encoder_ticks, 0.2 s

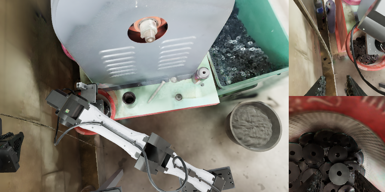R joints 51 150 148 -82 13 54, 352 166 70, 24 -6 -97, -7 -100 5, 39. L joints 39 73 89 -77 28 39, 258 329 306, 63 -10 -77, -15 -99 1, 26. Camera 185 -2 801, 25 -4 -97, -17 -99 0
2634,3757,3734,1119,2201,2663,39,2491,2878,3059,1172,2370,2496,26

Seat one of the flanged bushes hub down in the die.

2634,3748,3718,1124,2207,2667,39,2491,2878,3059,1172,2370,2496,25
